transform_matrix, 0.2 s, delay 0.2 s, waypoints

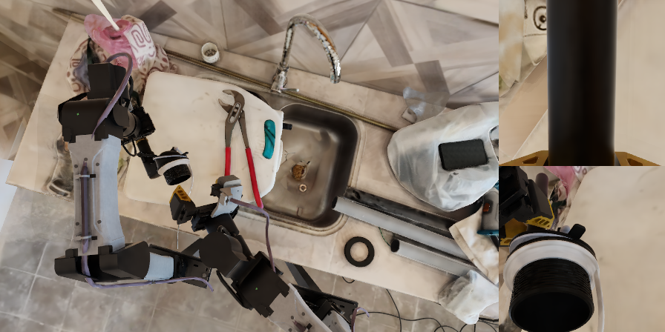R 255 180 272, 64 68 -36, 38 -69 -61, 93. L 356 392 211, 12 24 -96, 65 -76 -10, 27. Camera 258 67 858, 12 3 -99, 26 -97 0
right matrix: 0.666 0.382 0.641 0.255 -0.254 -0.691 0.676 0.180 0.701 -0.613 -0.363 0.272; gripper: 0.093
left matrix: 0.752 0.647 0.125 0.356 0.610 -0.755 0.240 0.392 0.249 -0.104 -0.963 0.211; gripper: 0.027

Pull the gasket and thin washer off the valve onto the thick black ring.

right matrix: 0.527 0.426 0.735 0.247 -0.424 -0.618 0.662 0.211 0.737 -0.660 -0.145 0.250; gripper: 0.094
left matrix: 0.760 0.637 0.127 0.355 0.599 -0.763 0.242 0.391 0.251 -0.108 -0.962 0.211; gripper: 0.000
